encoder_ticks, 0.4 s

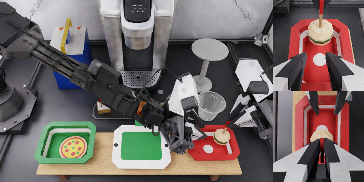R joints 54 -24 39 -34 57 68, -182 -223 211, -1 57 -82, 100 3 0, 4. L joints -22 31 -8 60 21 -69, -175 -156 166, 0 -85 -52, -100 0 0, 26. Camera -497 0 668, 68 1 -74, 0 -100 -1
2664,1777,2496,1666,2694,2823,4,1799,2400,1951,2731,2286,1260,26

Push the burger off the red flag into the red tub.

2664,1777,2496,1666,2694,2823,0,1800,2398,1953,2735,2283,1252,26
